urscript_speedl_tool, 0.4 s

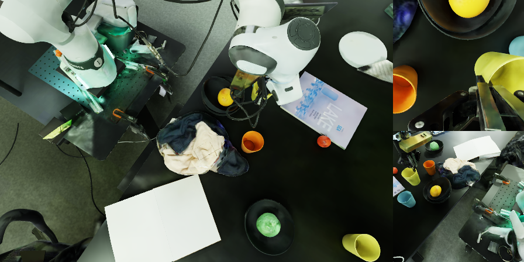R 220 675 341, 5 99 11, 44 -12 89, 4. Camera 835, 0 95 30, 100 0 0

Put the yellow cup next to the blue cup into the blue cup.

speedl(in_tool([0.032, 0.168, 0.016, -0.01, -0.02, 0.11]), a=5)
rq_move(254)
